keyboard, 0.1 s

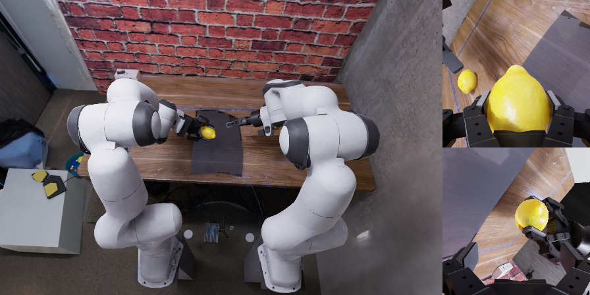R 66 908 699, -85 51 11, -47 -67 -57, 85. L -48 960 688, 83 56 -3, -48 68 -55, 54. Camera 1096, 1 85 53, 100 -1 0

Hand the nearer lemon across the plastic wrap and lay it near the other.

R> a2 f1 L> d3 r1 w1 x40
